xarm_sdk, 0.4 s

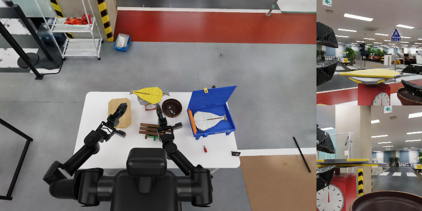R 594 -52 167, 97 26 0, 0 0 -100, 25. L 560 168 238, 87 -50 1, 0 0 -100, 25. Camera -88 -32 1374, 49 -2 -87, 0 -100 2
right.set_servo_cartesian([594.4, -51.6, 167.2, -89.9, 0.0, -75.1])
right.set_gripper_position(227)
left.set_servo_cartesian([560.3, 168.4, 238.0, -89.7, -0.2, -120.0])
left.set_gripper_position(223)

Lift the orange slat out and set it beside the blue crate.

right.set_servo_cartesian([565.8, -58.1, 178.8, -90.3, 0.0, -75.0])
right.set_gripper_position(236)
left.set_servo_cartesian([560.3, 168.3, 238.0, -89.7, -0.2, -120.0])
left.set_gripper_position(231)
